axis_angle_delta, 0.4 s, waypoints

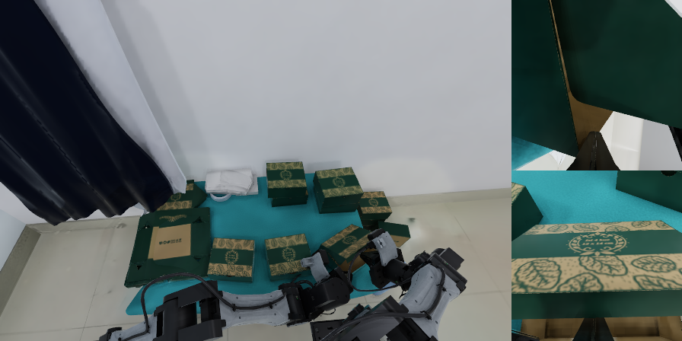R 180 -376 109, 64 35 -69, 45 -89 -4, 0. L 141 -328 69, 45 -77 -45, 12 -44 89, 0. Camera -46 -63 833, 62 -2 -78, -7 -100 -3

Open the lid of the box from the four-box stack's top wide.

right position: 0.6 -0.5 1.6; rotation: -0.88 -0.43 -0.21 1.3
left position: 0.0 0.3 -0.9; rotation: 0.82 0.30 0.49 1.8
